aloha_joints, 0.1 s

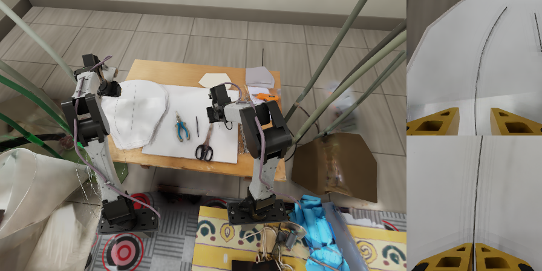R joints 16 105 58 -8 4 6, 424 -121 47, 57 9 -81, 15 -99 -1, 1. L joints 14 138 119 -45 10 20, 564 338 71, 47 -5 -88, -14 -99 -2, 22. Camera -189 -33 878, 52 -2 -85, -6 -100 -1
[0.236, 2.403, 2.084, -0.787, 0.172, 0.343, 0.23, 0.273, 1.830, 1.011, -0.135, 0.069, 0.109, 0.01]

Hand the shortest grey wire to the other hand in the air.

[0.236, 2.403, 2.084, -0.787, 0.172, 0.343, 0.24, 0.286, 1.776, 1.022, -0.135, 0.096, 0.137, 0.00]
